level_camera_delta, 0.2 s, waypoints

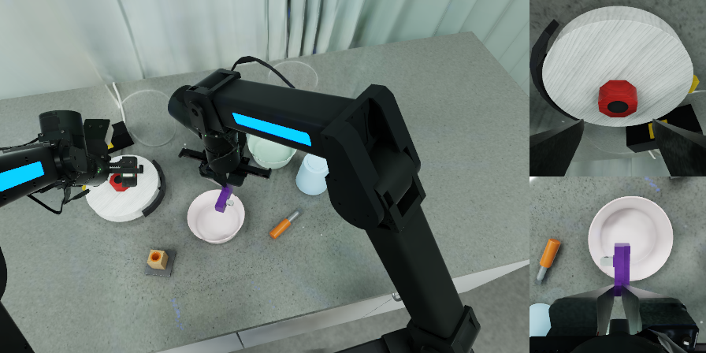R -68 594 341, 0 100 0, -96 0 29, 8. L -315 621 381, 0 88 48, -100 0 0, 67. Camera 713, 1 85 52, 100 -1 0

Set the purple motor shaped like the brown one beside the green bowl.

R552496535501486500492 L502504500499501499498
